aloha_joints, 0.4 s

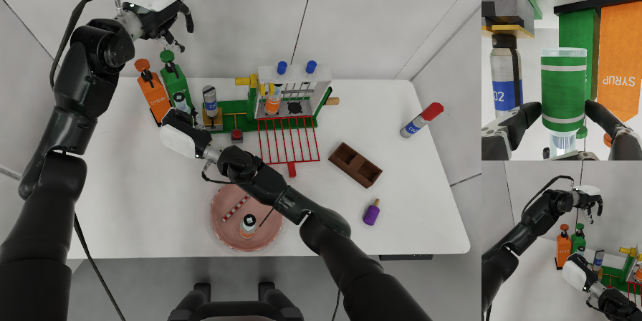R joints -45 -1 49 29 -137 1 -10, 548 131 129, 99 2 -15, -2 100 0, 41, tips 5 118 185, 6 181 179, 0 118 110, -25 125 117, -49 124 113. L joints -66 27 -25 26 39 5 -38, 660 111 278, 22 -29 -93, 85 -41 33, 36, tips 5 122 190, 5 176 186, 10 119 114, 34 124 118, 58 125 113. Camera 151 2 717, 40 -3 -92, -2 -100 3
[-1.158, 0.471, -0.443, 0.458, 0.685, 0.087, -0.658, 0.37, 0.005, 0.122, 0.190, 0.005, 0.176, 0.186, 0.010, 0.119, 0.114, 0.034, 0.124, 0.118, 0.058, 0.125, 0.113, -0.778, -0.024, 0.854, 0.498, -2.382, 0.018, -0.180, 0.41, 0.005, 0.118, 0.185, 0.006, 0.181, 0.179, 0.000, 0.118, 0.110, -0.025, 0.125, 0.117, -0.049, 0.124, 0.113]

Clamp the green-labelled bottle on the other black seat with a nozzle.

[-1.159, 0.431, -0.530, 0.385, 0.780, 0.016, -0.582, 0.44, 0.004, 0.122, 0.190, 0.005, 0.176, 0.186, 0.010, 0.119, 0.114, 0.034, 0.124, 0.118, 0.058, 0.125, 0.113, -0.686, -0.190, 0.866, 0.247, -2.348, -0.038, -0.156, 0.00, 0.004, 0.118, 0.185, 0.006, 0.181, 0.179, 0.000, 0.118, 0.110, -0.025, 0.125, 0.117, -0.049, 0.124, 0.113]
